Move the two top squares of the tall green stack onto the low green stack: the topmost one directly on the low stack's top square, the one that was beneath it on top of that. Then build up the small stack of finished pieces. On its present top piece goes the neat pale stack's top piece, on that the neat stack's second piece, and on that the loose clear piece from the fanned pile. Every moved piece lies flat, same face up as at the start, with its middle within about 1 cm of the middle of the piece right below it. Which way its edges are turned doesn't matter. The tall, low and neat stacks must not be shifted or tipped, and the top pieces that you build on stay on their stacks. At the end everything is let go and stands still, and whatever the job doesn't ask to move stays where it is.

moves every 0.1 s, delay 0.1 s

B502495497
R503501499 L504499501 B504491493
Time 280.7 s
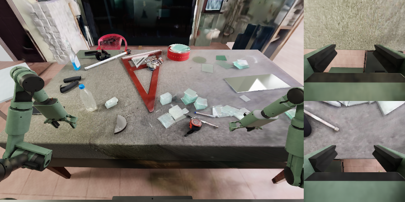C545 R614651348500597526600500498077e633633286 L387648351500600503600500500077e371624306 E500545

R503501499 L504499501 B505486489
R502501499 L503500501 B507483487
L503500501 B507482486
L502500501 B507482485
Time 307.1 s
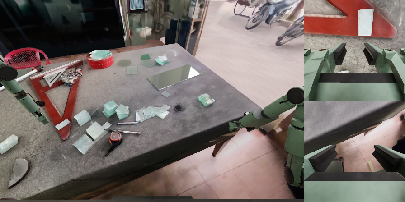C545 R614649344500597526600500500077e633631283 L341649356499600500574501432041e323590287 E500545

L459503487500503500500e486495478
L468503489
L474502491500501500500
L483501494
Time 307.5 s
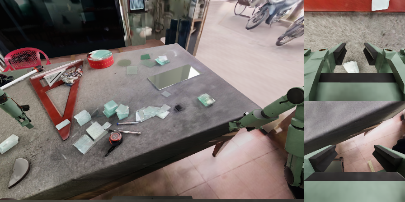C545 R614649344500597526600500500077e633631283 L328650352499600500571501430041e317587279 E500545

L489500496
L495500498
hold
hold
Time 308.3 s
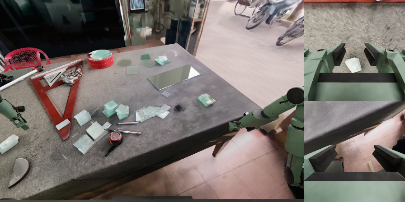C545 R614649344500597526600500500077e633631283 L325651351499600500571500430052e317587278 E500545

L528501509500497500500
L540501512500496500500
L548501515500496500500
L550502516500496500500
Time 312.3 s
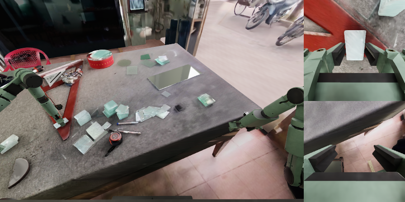C545 R614649344500597526600500500077e633631283 L361657363499600499579500438044e333598294 E500545

L460470489
L449485485500501500500
L444499484500502500500
L449503485
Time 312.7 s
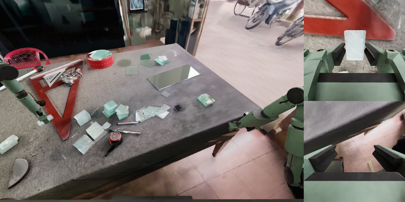C545 R614649344500597526600500500077e633631283 L341649357499600500576501435044e324591288 E500545

L456503487499501500500
L466502489
L472502491
L481501495
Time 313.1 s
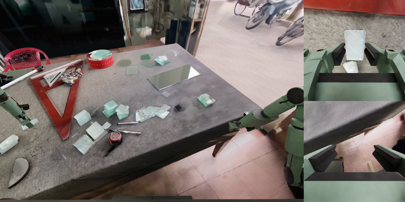C545 R614649344500597526600500500077e633631283 L326650352499600499575500434044e318587280 E500545

L488501496
L495500498
hold
hold
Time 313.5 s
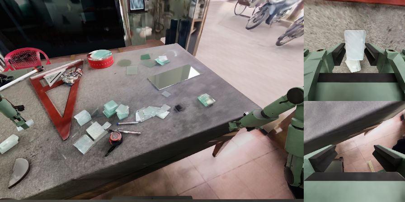C545 R614649344500597526600500500077e633631283 L323650351499600499575500434044e316586278 E500545

hold
L496501497
L493502494500498500500
L487503487500493500500
L481505481500490500500
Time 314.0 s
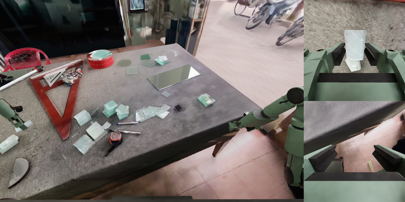C545 R615649344500597526600500499077e633631283 L320651348500600499578500438044e315586274 E500545

L477507477500487500500
L475508475500485500500
L477509477500487501500
L480510480500489501500
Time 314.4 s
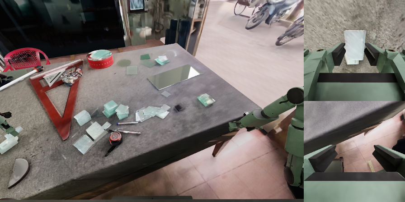C545 R614649344500597526600500500077e633631283 L311654340500600500588500453044e312586265 E500545

L484511485500492500500
L488513488499494500500
L493513492499496500500
L497512497
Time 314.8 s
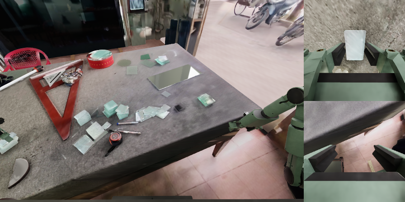C545 R614649344500597526600500500077e633631283 L305659333499600499593500464044e311586258 E500545

L499509499
L500505499
L500502500
hold
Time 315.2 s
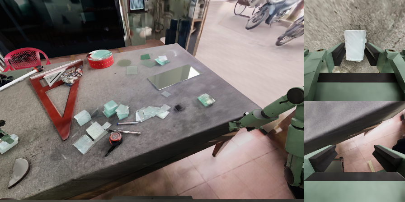C545 R614649344500597526600500500077e633631283 L304661333499600499593500464044e311588258 E500545

hold
hold
L500500500500500500514
L500500500500500500511
L500500500500500500509
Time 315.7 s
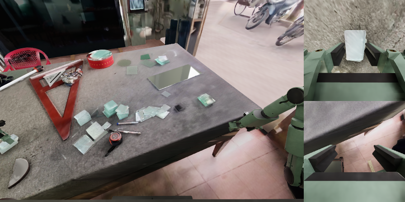C545 R614649344500597526600500500077e633631283 L304661333499600499593500464049e311588258 E500545

hold
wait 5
L500494500
L500489500
L502478501
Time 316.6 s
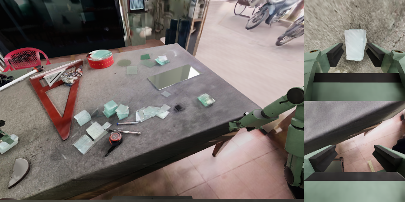C545 R614649344500597526600500500077e633631283 L304660333499600499593501464053e311586258 E500545

L504468502
L519465509501502500500
L533466515500503500500
L544480521500504500500
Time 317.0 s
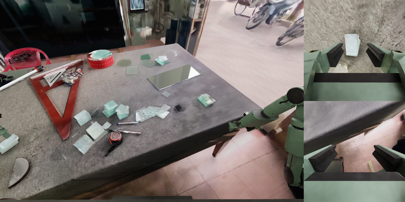C545 R614649344500597526600500500077e633631283 L310648335499600499593501463053e310584262 E500545

L551492524501505500500
L554498524501505499500
L554499525500505499500
L554499525500505500500e527517540
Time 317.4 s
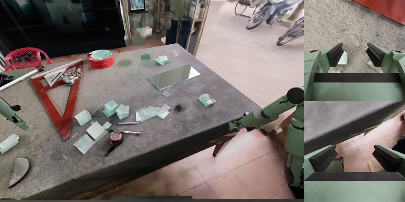C545 R614649344500597526600500500077e633631283 L334644346500600499590500457053e317588278 E500545

L554498525501505500500e530517539
L555499525501505500500
L554499524500505500500
L554499524500505500500
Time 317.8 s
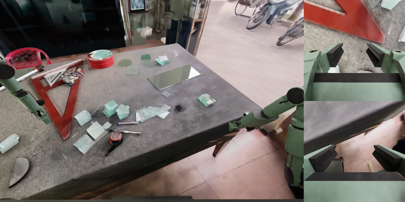C545 R614649344500597526600500499077e633631283 L357644357499600499587500450053e330593294 E500545

L554499524500505500500
L553499524500505500500
L552499523501504500500
L545501519
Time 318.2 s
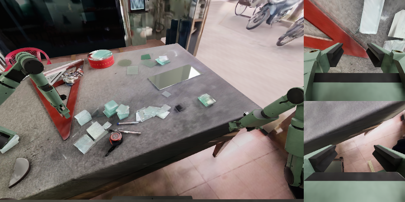C545 R614649344500597526600500499077e633631283 L380644367499600500583501445053e344595308 E500545

L539504517500502499500
L526511512
L515516507500501500500
L507514502
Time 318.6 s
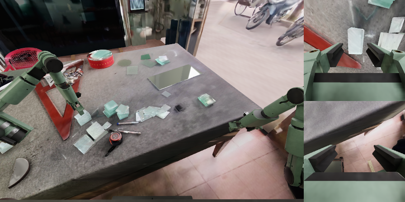C545 R614649344500597526600500499077e633631283 L391648373500600500582500443053e353596314 E500545

L502511500
L500506500
hold
hold
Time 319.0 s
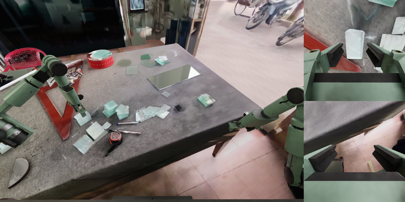C545 R614649344500597526600500499077e633631283 L392651373500600500582500443053e354597314 E500545

hold
L500503500
L499506500
L499506500
L500505500
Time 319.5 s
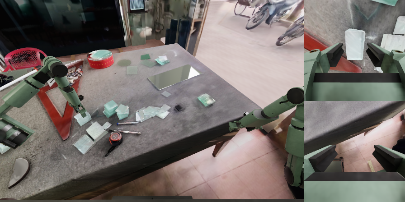C545 R614649344500597526600500499077e633631283 L392653373500600500582500443053e354598313 E500545

L500502500
hold
hold
hold
L500500500500501500486
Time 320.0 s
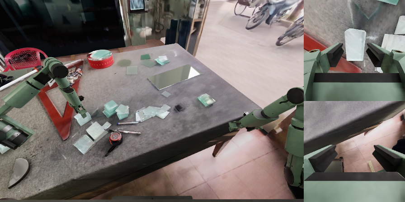C545 R614649344500597526600500499077e633631283 L392654373500600500582500443053e354598313 E500545

L500500500500501500486
L500500500500500500490
hold
hold
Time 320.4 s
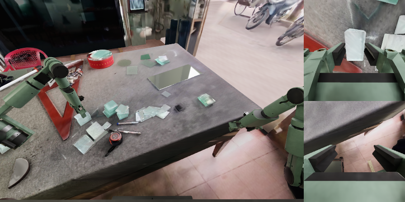C545 R614649344500597526600500499077e633631283 L392654373500600500582500442043e354598313 E500545

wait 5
L500497500
L500494500
L500494500
L500494500
L500496500
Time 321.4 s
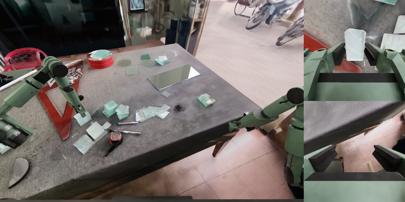C545 R614649344500597526600500499077e633631283 L392652373499600500582500442043e354598314 E500545

hold
hold
hold
L498495500
L497490499
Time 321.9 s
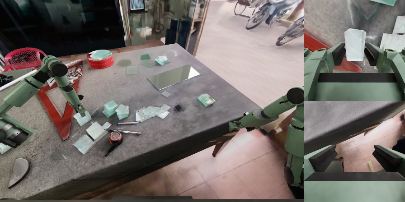C545 R614649344500597526600500499077e633631283 L391651373499600500582500442043e353597313 E500545

L484490495
L472492492
L458497488
L450501484500501500500
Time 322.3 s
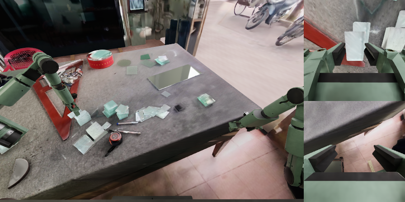C545 R614649344500597526600500499077e633631283 L383647371500600500582500442043e348595311 E500545

L445502483500503500500
L444504482500504500500
L443504482500505501500
L443504482499505501500
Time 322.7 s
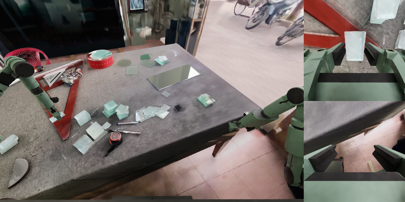C545 R614649344500597526600500499077e633631283 L360648363499600500578501437043e332593298 E500545

L445503483499504500500
L447503483500504500500
L454503485500504500500e481494474
L460503486500503500500e486495479
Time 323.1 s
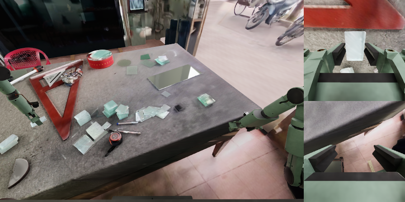C545 R614649344500597526600500500077e633631283 L337649356499600500572500431043e321588285 E500545

L468502490
L474501492500501500500
L483501494
L489501496
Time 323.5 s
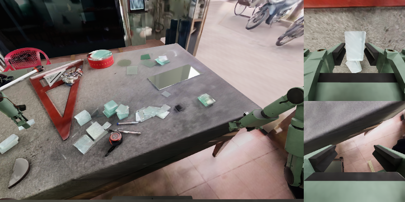C545 R614649344500597526600500500077e633631283 L324650351499600500570500429043e316586278 E500545

L495500498
hold
hold
hold
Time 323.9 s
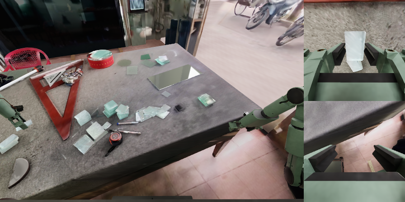C545 R614649344500597526600500499077e633631283 L322650351499600500570500429043e315585276 E500545

L495501496500498500500
L491502492500496500500
L483505484500490500500
L476507477500484500500
L474509475499482500500
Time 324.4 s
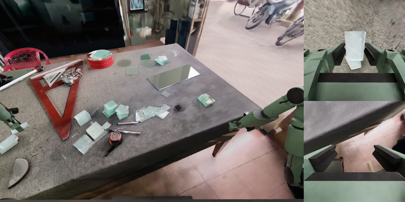C545 R614649344500597526600500499077e633631283 L317651346500600500578500438043e313585271 E500545

L474510475499481500500
L478512479500485501500
L483514483500489501500
L489515488499493500500
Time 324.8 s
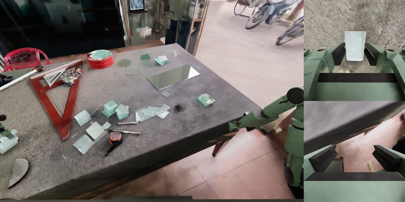C545 R614649344500597526600500500077e633631283 L306656335499600500592501461043e311585261 E500545

L494515493499497500500
L498510498
L500507499
L500504500
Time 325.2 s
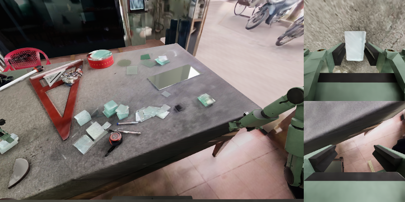C545 R614649344500597526600500499077e633631283 L305661334499600499593501464043e311587259 E500545

hold
hold
hold
L500500500500500500510
L500500500500500500510
